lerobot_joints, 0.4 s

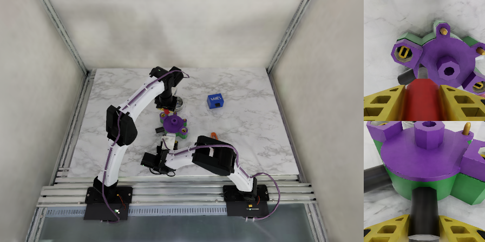R joints 76 124 70 -21 63 74, 251 37 25, 89 -14 -43, -15 -99 0, 26. L joints -34 130 131 -88 -2 -21, 368 51 134, 5 0 -100, -25 -97 -1, 30. Camera -171 -4 943, 51 -2 -86, -1 -100 1
{"right_j1.pos": 76.0, "right_j2.pos": 124.5, "right_j3.pos": 69.9, "right_j4.pos": -21.3, "right_j5.pos": 63.4, "right_j6.pos": 74.4, "right_grip.pos": 28, "left_j1.pos": -34.1, "left_j2.pos": 130.5, "left_j3.pos": 130.7, "left_j4.pos": -87.5, "left_j5.pos": -2.0, "left_j6.pos": -21.4, "left_grip.pos": 32}

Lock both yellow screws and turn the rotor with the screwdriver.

{"right_j1.pos": 76.0, "right_j2.pos": 124.5, "right_j3.pos": 69.9, "right_j4.pos": -21.3, "right_j5.pos": 63.4, "right_j6.pos": 74.4, "right_grip.pos": 0, "left_j1.pos": -42.1, "left_j2.pos": 129.5, "left_j3.pos": 131.6, "left_j4.pos": -87.4, "left_j5.pos": -0.6, "left_j6.pos": -43.9, "left_grip.pos": 0}
